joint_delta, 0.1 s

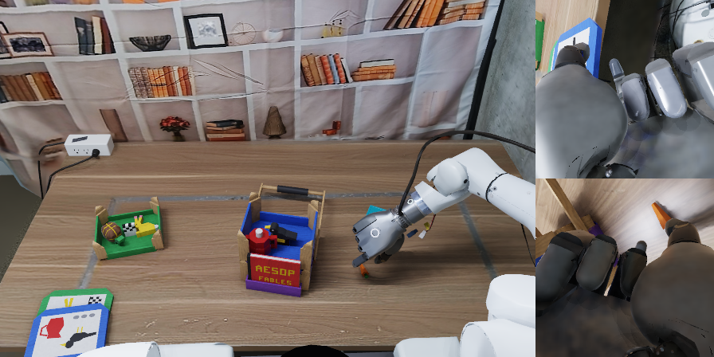R joints 4 -56 -75 -79 -113 56 -55, 480 -212 58, 34 2 -94, 7 -100 0, 32, tips -61 -143 232, -59 -184 231, -28 -136 138, -7 -141 132, 7 -152 120. L joints 106 27 -48 -107 -47 59 -23, 240 472 29, 63 -77 -12, -11 7 -99, 31, tips -65 147 221, -65 187 220, -32 148 126, -15 158 120, 5 162 111. Camera -182 47 963, 73 -2 -68, -4 -100 -1

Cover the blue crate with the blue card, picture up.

R500500500500500500500502t500500500i500501500m500500500 L491490508514483498515503i500500500m500500500r500500500
